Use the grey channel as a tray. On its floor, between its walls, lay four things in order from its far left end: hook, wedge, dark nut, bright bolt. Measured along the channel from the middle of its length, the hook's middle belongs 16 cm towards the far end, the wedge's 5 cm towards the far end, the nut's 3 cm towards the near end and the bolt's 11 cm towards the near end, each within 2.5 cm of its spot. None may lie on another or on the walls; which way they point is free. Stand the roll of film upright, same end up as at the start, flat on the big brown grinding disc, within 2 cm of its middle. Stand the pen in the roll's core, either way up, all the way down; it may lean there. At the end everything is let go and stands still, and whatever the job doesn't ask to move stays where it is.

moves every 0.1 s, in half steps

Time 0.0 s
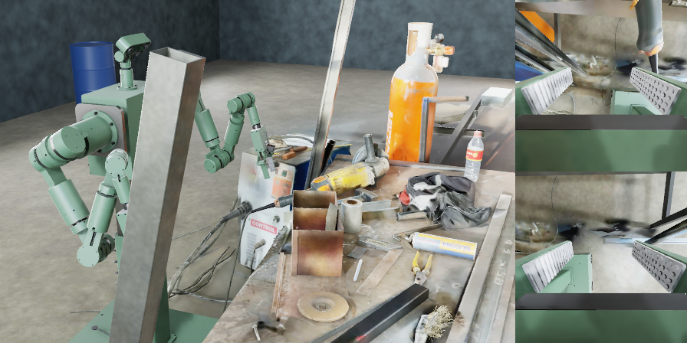C519 R426706606526596493468502405087e378691614 L515703805527596492472500404086e463686826 E500543

R500486500e500486500 L500486500e500486500 B500500502
R500472500e500472500 L500472500e500472500
R502468499e487464506 L502468499e490464501
R500464500e489460506 L498466501e490462501
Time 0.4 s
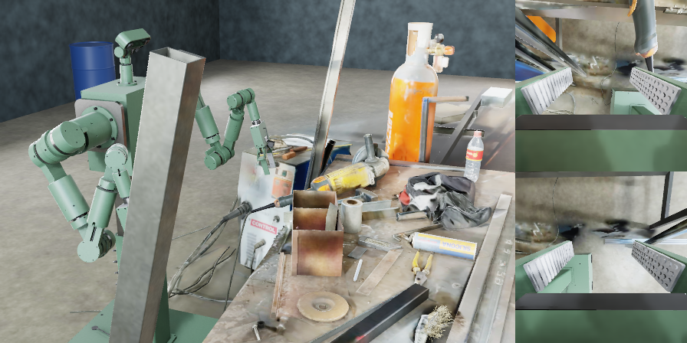C519 R426701606526596493468502405087e379687614 L515698805527596492472500404086e464681826 E500543

R500464500e497462503 L498466501e496464501
R502466499e486462509 L502466499e491462503
R498464501e485460507 L500464500e490460501
R498466501e492462503 L500466500e494462500
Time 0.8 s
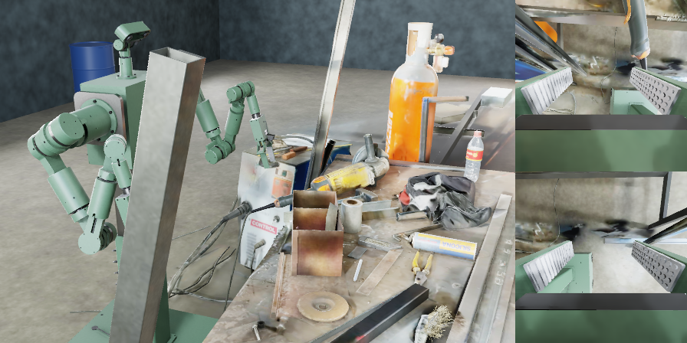C519 R426694606526596493468502405087e380680613 L515691805527596492472500404086e464674826 E500543

R502466499e482462510 L502468499e486462503
R500464500e486458509 L498466501e489460504
R500464500e491462505 L498466501e492462503
R497464499e496464501 L500464500e498464501
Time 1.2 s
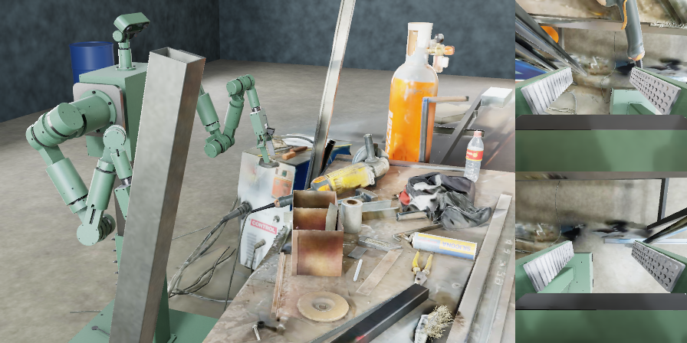C519 R426687606526596493468502405087e380673614 L515684805527596492472500404086e464668826 E500543

R501466497e485464507 L502466499e490462501
R500466500e487460506 L498466501e490460501
R500466500e494462502 L498466501e496462501
R502470499e485466507 L502470499e488466502
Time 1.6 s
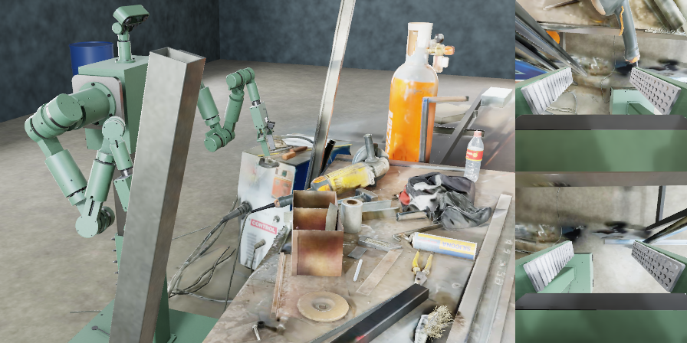C519 R426680606526596493468502405087e380667613 L515677806527596492472500404086e464661826 E500543

R498482501e486476509 L500482500e490476501
R502494499e479488511 L502496499e484488503
R496496501e493492504 L496498501e494494502
Re498498501 Le498498501
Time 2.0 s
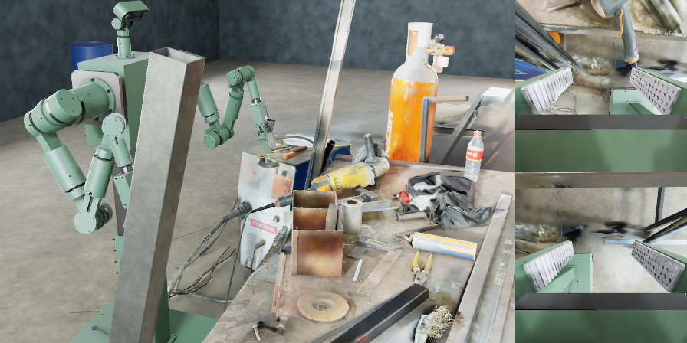C519 R426679606526596493468502405087e378664614 L515676806527596492472500404086e463659826 E500543

Re498498501 Le500498500
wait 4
R494500481501508502500 L496498482500498500500
R487502462501516502500 L490496465500496500500
R478502434503528501500e471492451 L482496434500492500500
R465504408504538505500e462488437 L477494411500488500500
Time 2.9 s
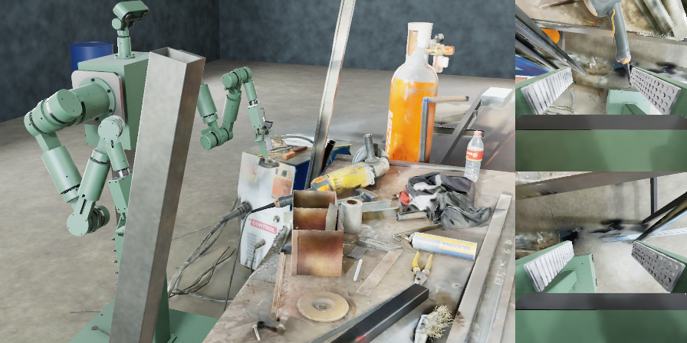C519 R423680595523597491453503412087e375663608 L511675795527596494478500402086e462659818 E500543

R460504393504544507500 L472494398501488502500
R461504389504548505500 L470494390501488502500
R461504389504548505500 L470492390500488500500
R459504389504546505500e467478446 L470492390500486500500
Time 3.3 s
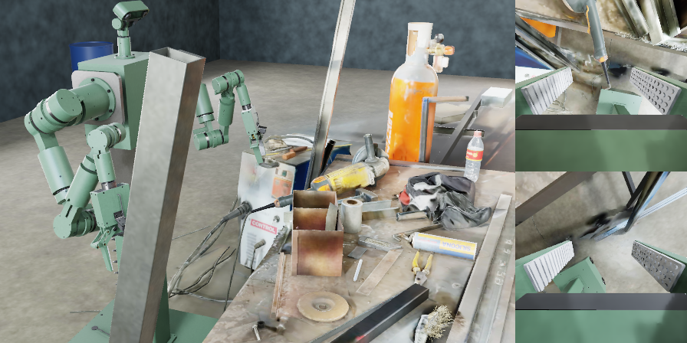C519 R415681574516598487427503431087e370661599 L506674774527596497487500401086e460656802 E500543

R459502389504546505500e467474446 L470492390501486502500
R457502390504546505500 L470492390499488503500
R466502404504540505500 L470492392498486501500
R470502417504536505500 L468494392500486500500
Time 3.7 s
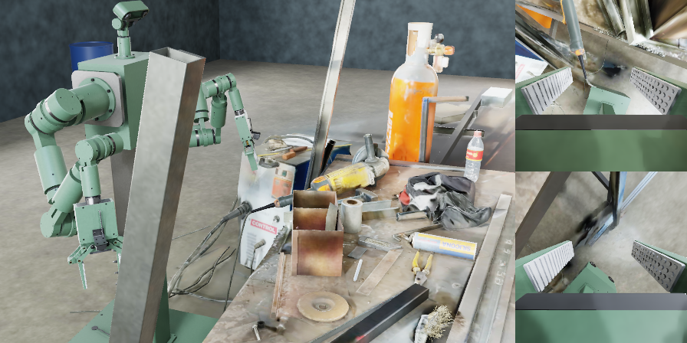C519 R405682548506599486407501463087e365655588 L498673747526596500500500400086e454650784 E500543

R479500442501526502500 L471494406501490502500
R485500463501516502500 L476494422501490502500
R492500482503508501500 L485494444500492500500
R499498496 L490496463e514482491
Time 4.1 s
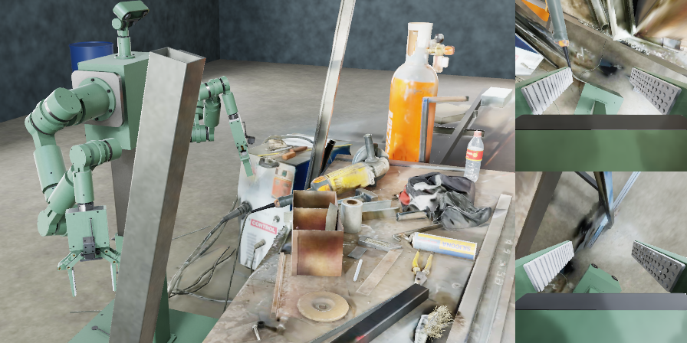C519 R403682541504599487404500473087e364653584 L494672733526597502507500400086e449644774 E500543

L494498483e520490502
L502496499
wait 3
B505502500
B509504500
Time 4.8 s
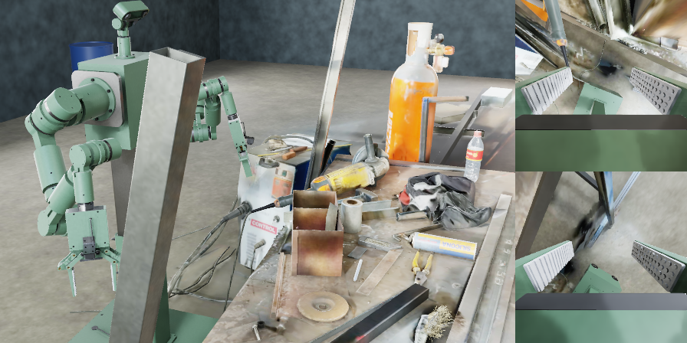C519 R403682541504599487404500473087e365653584 L494672730526597502507500400086e452643774 E500543

B514506500
B517507500
B518508500
B518508500
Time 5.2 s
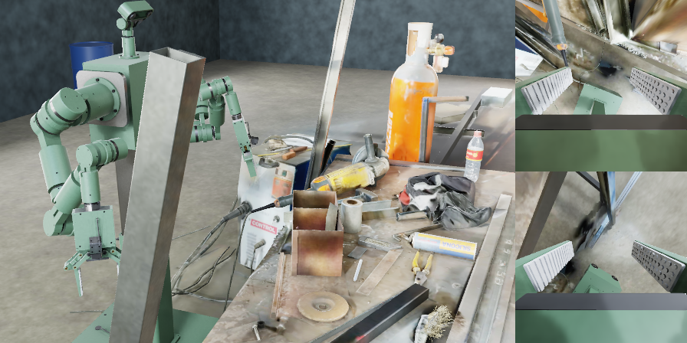C519 R407682541504599487404500473087e369653585 L498672730526597502507500400086e456643775 E500543

B518508500
B518509500
B518509500
B518509500
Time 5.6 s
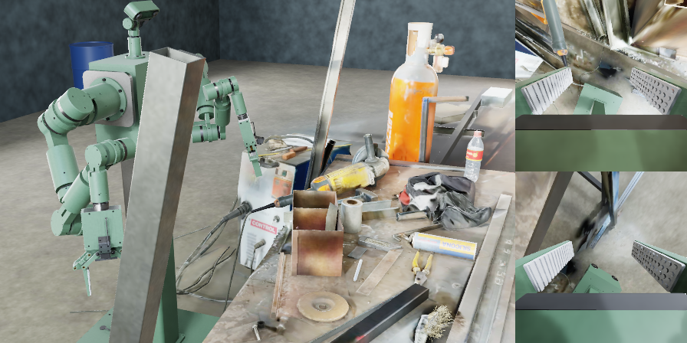C519 R412682541504599487404500473087e373653585 L502672731526597502507500400086e461643775 E500543

B517508500
B517508500
B517508500
B518508500
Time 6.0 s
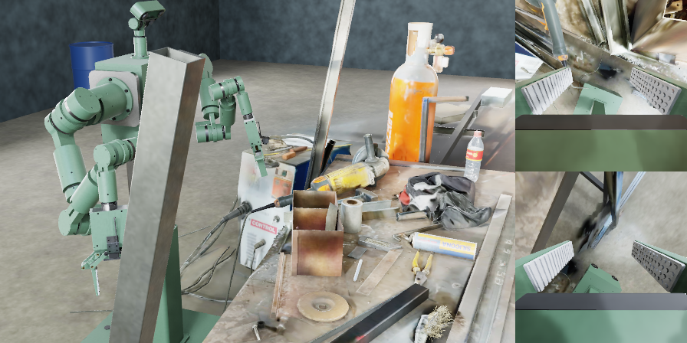C519 R417682542504599487404500473087e379653585 L508672731526597502507500400086e466643775 E500543

B518509500
B518509500
B518509500
B518508500
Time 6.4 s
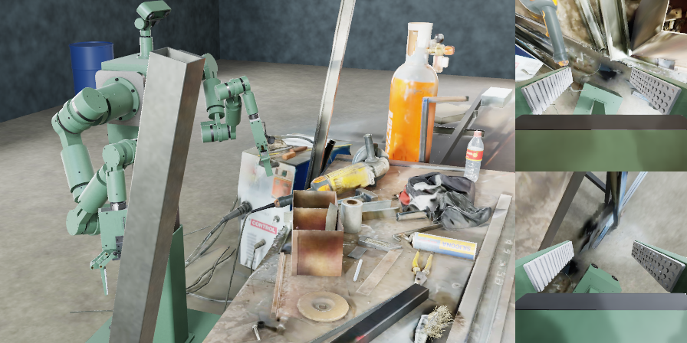C519 R422682542504599487404500473087e383653586 L512672732526597502507500400086e471643776 E500543

B518508500
B518508500
B518508500
B518508500
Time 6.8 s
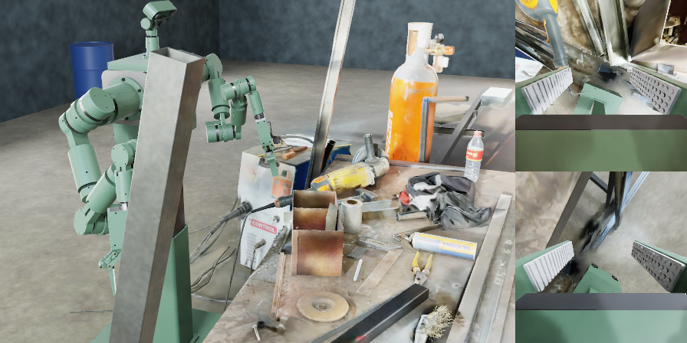C519 R427682543504599487404500473087e389653586 L518672732526597502507500400086e476643776 E500543

B518508500
B518509500
B518509500
B518509500
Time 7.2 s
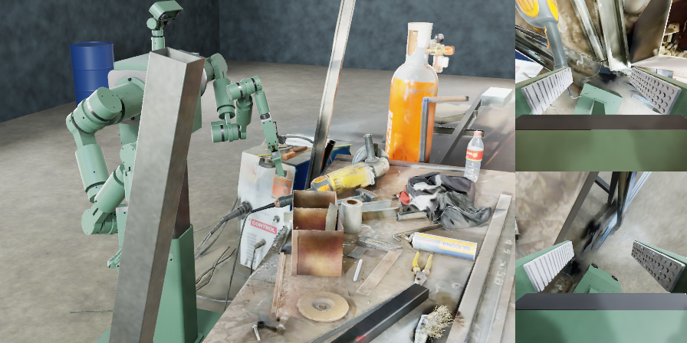C519 R433682543504599487404500473087e394653587 L523672732526597502507500400086e482643777 E500543

B518508500
B518508500
B517508500
B517508500
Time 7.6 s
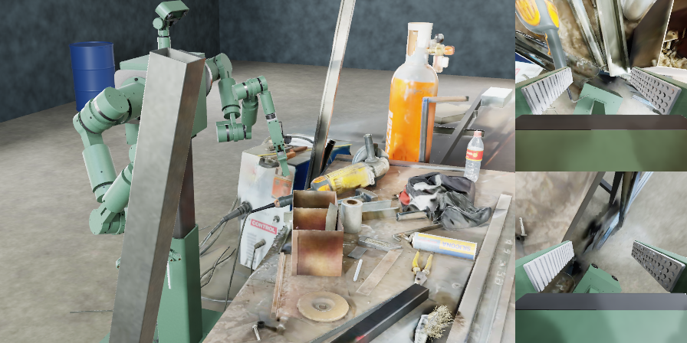C519 R438682544504599487404500473087e399653587 L528672733526597502507500400086e487643777 E500543

B517509500
B518508500
B518509500
B518508500
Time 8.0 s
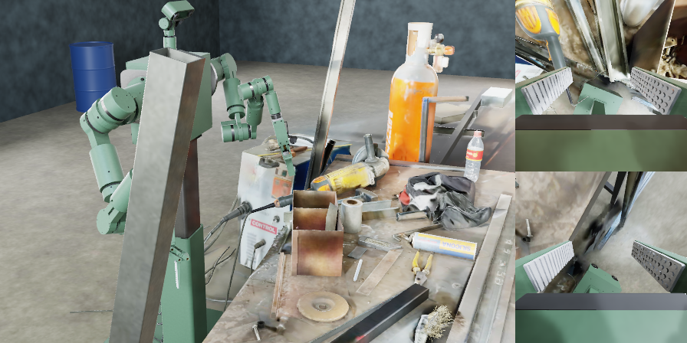C519 R443682544504599487404500473087e404653587 L533672733526597502507500400086e492643777 E500543

B518508500
B518508500
B518508500
B518509500
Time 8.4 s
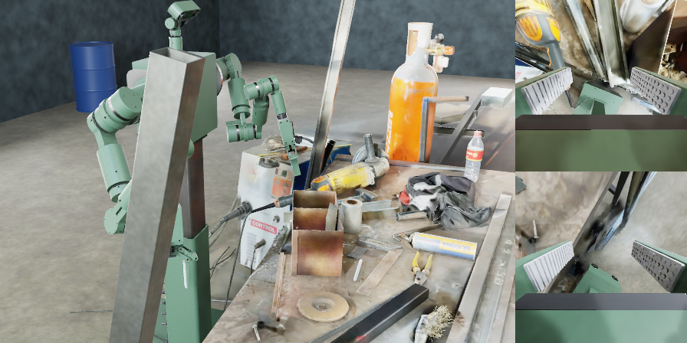C519 R448682544504599487404500473087e409653588 L538672734526597502507500400086e497643778 E500543

B518509500
B518509500
B518508500
B518508500
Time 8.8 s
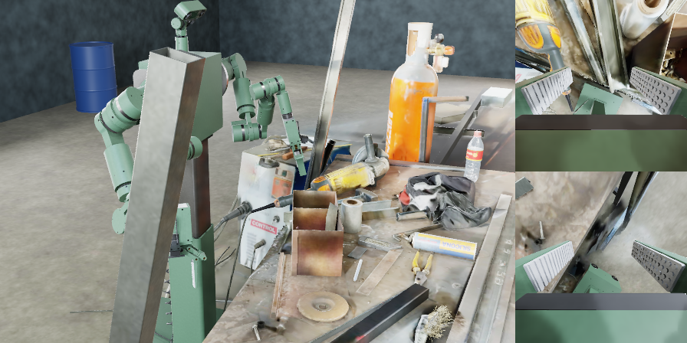C519 R453682545504599487404500473087e414653588 L543672734526597502507500400086e502643778 E500543

B518508500
B518508500
B517509500
B517509500
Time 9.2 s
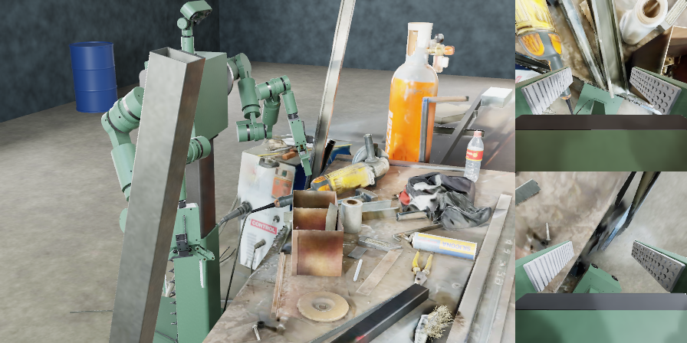C519 R458682545504599487404500473087e420653589 L548672734526597502507500400086e507643779 E500543

B517509500
B518508500
B518508500
B518508500
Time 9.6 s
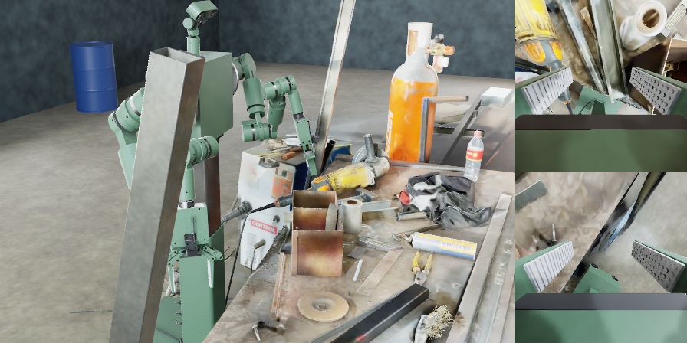C519 R462682546504599487404500473087e424653589 L553672735526597502507500400086e511643779 E500543

B518508500
B518508500
B518509500
B518509500
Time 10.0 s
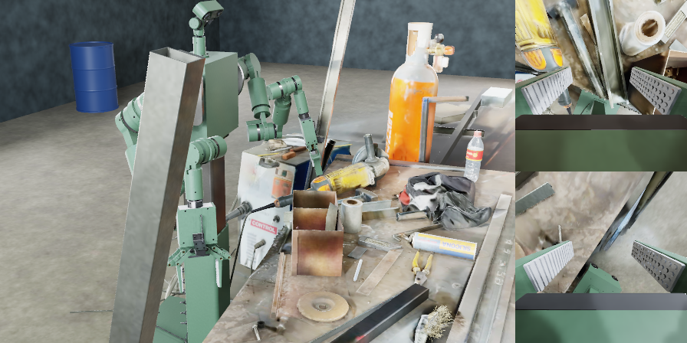C519 R467682546504599487404500473087e429653589 L558672735526597502507500400086e516643779 E500543

B518509500
B518508500
B518508500
B518508500
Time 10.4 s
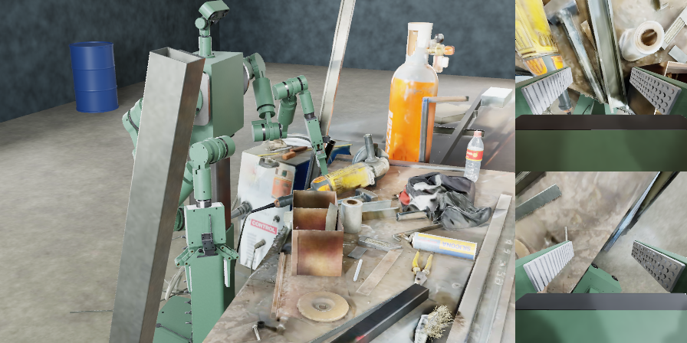C519 R472682546504599487404500473087e434653590 L563672736526597502507500400086e521643780 E500543

B518508500
B518509500
B518509500
B518509500
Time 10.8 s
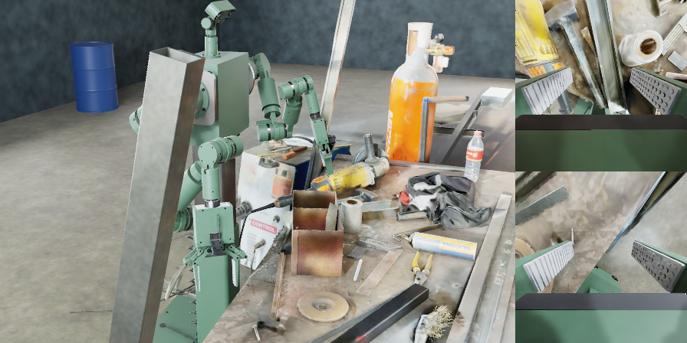C519 R477682547504599487404500473087e439653590 L568672736526597502507500400086e526643780 E500543

B517508500
B517508500
B517508500
B518508500
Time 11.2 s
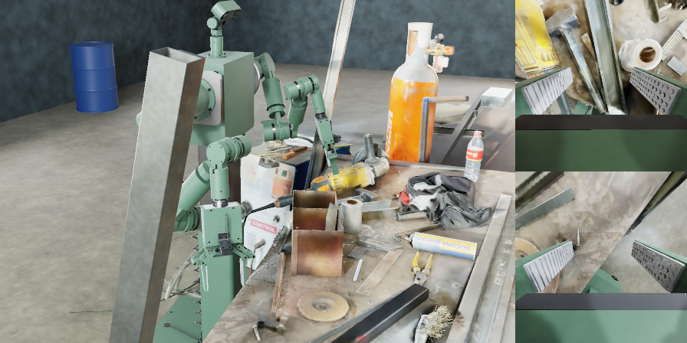C519 R483682547504599487404500473087e445653591 L574672737526597502507500400086e532643781 E500543

B518508500
B518508500
B518509500
B518509500
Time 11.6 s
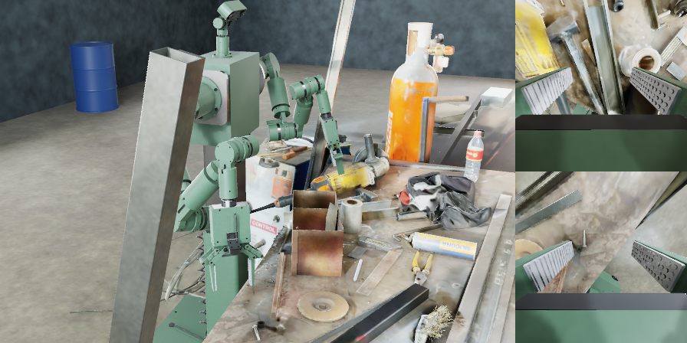C519 R488682548504599487404500473087e450653591 L579672737526597502507500400086e537643781 E500543

B518509500
B518508500
B518508500
B518508500
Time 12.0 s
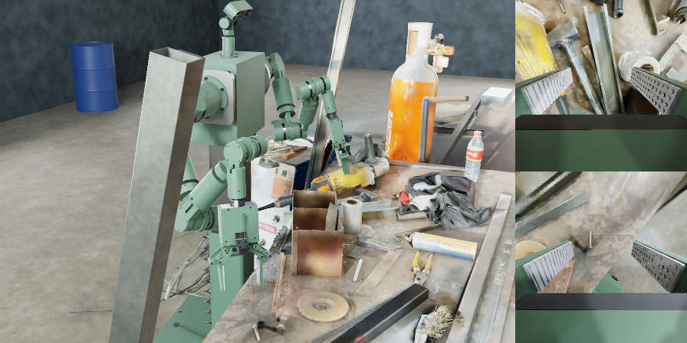C519 R493682548504599487404500473087e455653591 L584672737526597502507500400086e542643781 E500543

B518508500
B518509500
B518509500
B518509500
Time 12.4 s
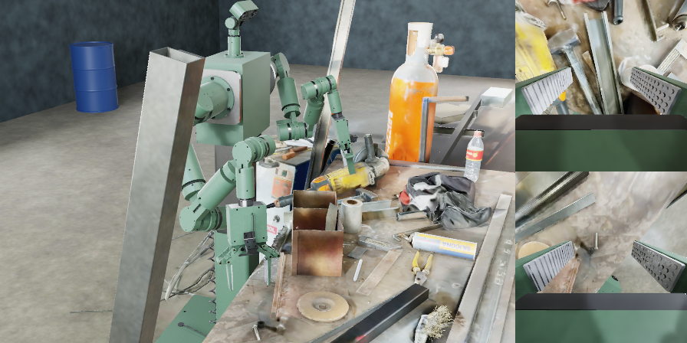C519 R498682548504599487404500473087e460653592 L589672738526597502507500400086e547643782 E500543

B518508500
B518508500
B517508500
B517508500
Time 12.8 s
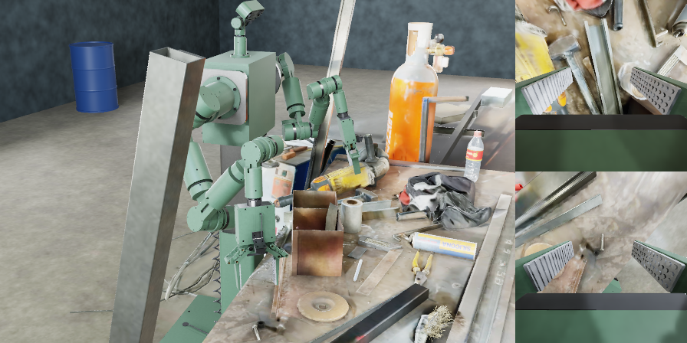C519 R503682549504599487404500473087e465653592 L594672738526597502507500400086e552643782 E500543

B517509500
B518509500
B518509500
B518508500
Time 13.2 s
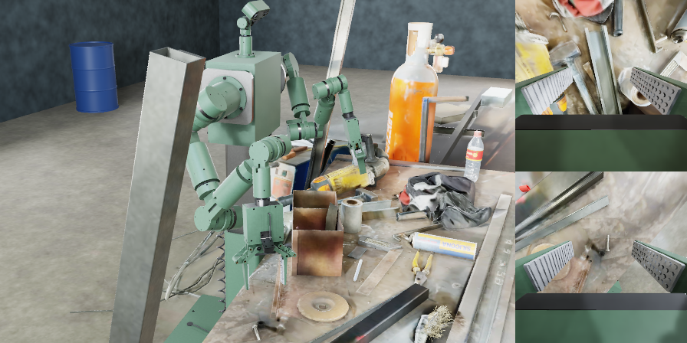C519 R508682549504599487404500473087e469653593 L598672739526597502507500400086e557643783 E500543

B513506500
B509504500
B505502500
hold
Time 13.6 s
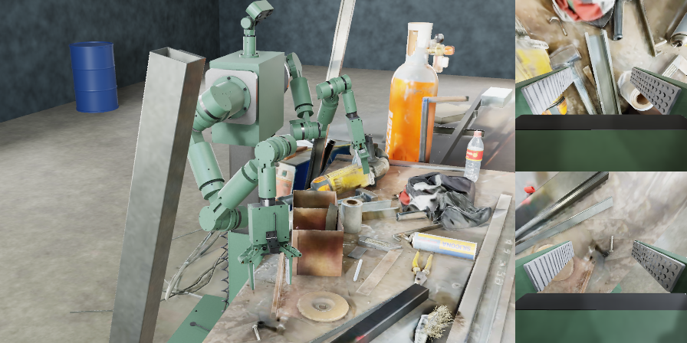C519 R511682549504599487404500473087e472653593 L602672739526597502507500400086e560643783 E500543

hold
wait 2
R492518501503500501460 L513510513501494502460
R484536503505500503460 L526518527500490506460
R472566505509500503460 L548532549499482511460
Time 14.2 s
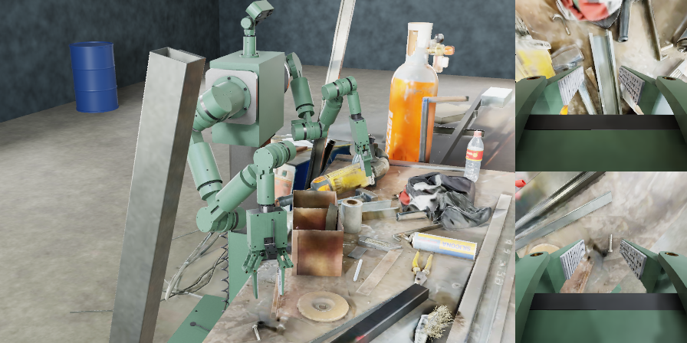C519 R509688550503599490404500473047e469654594 L606675743522598503513500401047e563644786 E500543

R462590506516500503474 L566546566500476513471e548510549
R465586508515500506493 L573552575501474515490e555508558
R470576506512500504500 L580552581501474515500
R482568504507500502500 L577552580499474517500
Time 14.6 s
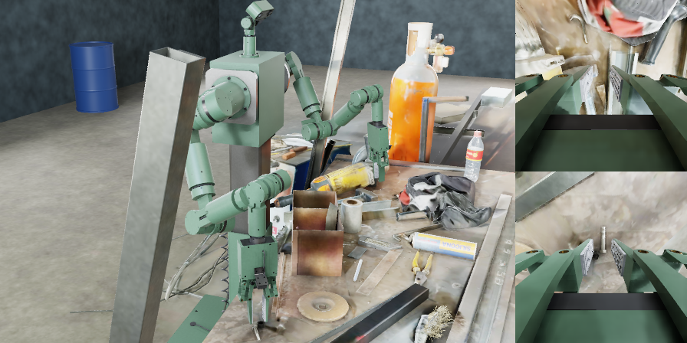C519 R502706550500600499404500473030e461658599 L622687759509599506532502405028e573645796 E500543

R492560503 L575552580499472517500
R496542501 L568550572501474515500
R498524501 L561550562500476513500
R499514503 L539552542501486508500
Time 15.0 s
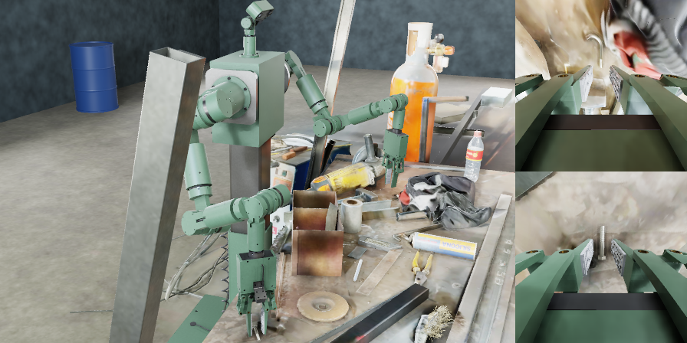C519 R502714551500600500404500473030e459660602 L636699773498600506548506413028e580642804 E500543

R499510503 L520554523
R500506500 L508558510
L499562504
L499546503
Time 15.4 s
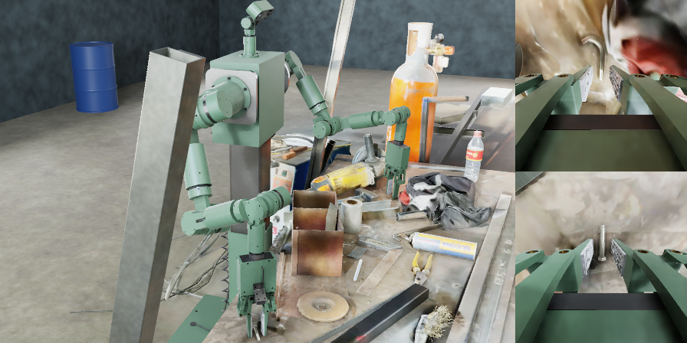C519 R502716551500600500404500473030e459661602 L639711775497600506549507413028e580645807 E500543

L499528503
L498516501
L498510501
L500506500
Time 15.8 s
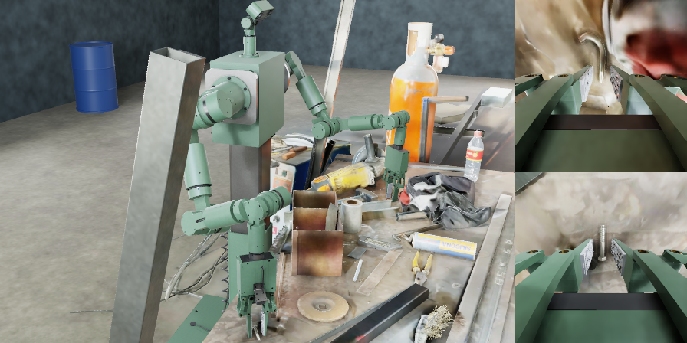C519 R502716551500600500404500473030e459661602 L638715775497600506549507413028e579646808 E500543

hold
hold
hold
R500498500500500500476 L501498502500498500477
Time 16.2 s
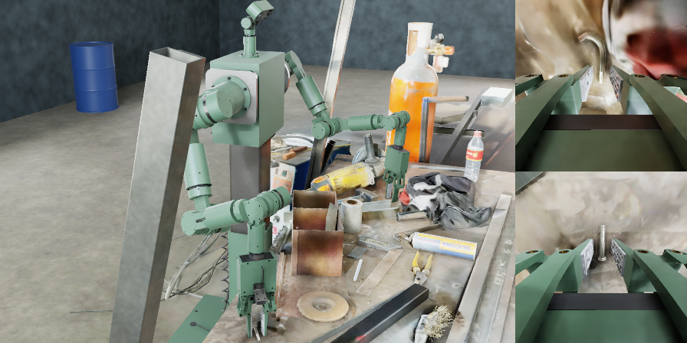C519 R502716551500600500404500473030e459661602 L638715776497600506549507413028e579646808 E500543

R500498500500500500476 L501498502500498500477
R497500499500500500487 L500500500500500500488
R499500498
hold
